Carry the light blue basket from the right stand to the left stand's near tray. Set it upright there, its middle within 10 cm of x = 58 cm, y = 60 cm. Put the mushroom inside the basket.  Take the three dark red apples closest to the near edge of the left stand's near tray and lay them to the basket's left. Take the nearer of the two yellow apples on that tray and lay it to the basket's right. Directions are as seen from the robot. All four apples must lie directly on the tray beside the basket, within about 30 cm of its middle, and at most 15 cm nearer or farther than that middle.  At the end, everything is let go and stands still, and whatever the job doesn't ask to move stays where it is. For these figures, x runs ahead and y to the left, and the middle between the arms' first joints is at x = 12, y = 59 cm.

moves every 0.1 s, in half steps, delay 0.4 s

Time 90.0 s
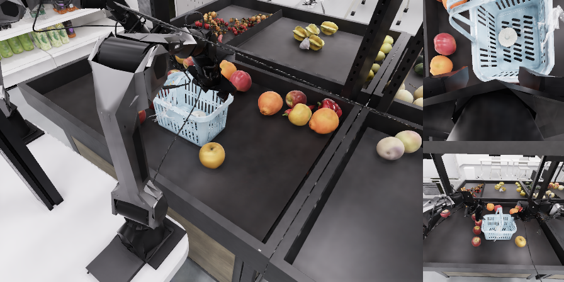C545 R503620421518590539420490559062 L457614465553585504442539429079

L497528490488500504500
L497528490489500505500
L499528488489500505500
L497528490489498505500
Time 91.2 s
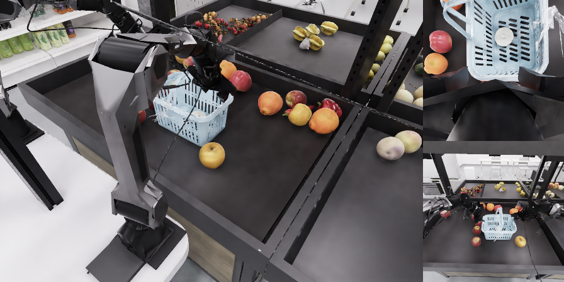C545 R503620421518590539420490559062 L455616464553585502444537426079

hold
hold
hold
hold
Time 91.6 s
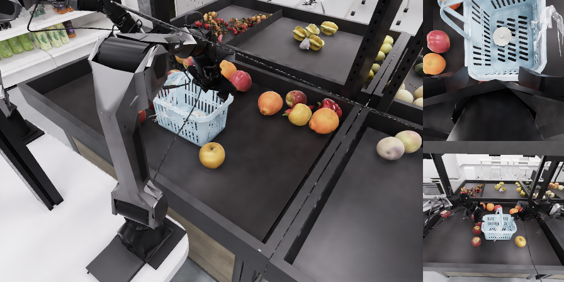C545 R503620421518590539420490559062 L454617463552585501443536426079

hold
hold
hold
hold
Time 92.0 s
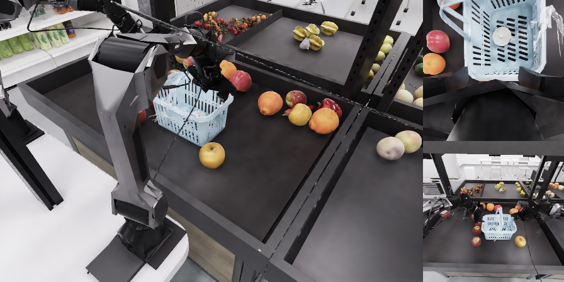C545 R503620421518590539420490559062 L454617463552585501443535426079

hold
hold
hold
hold
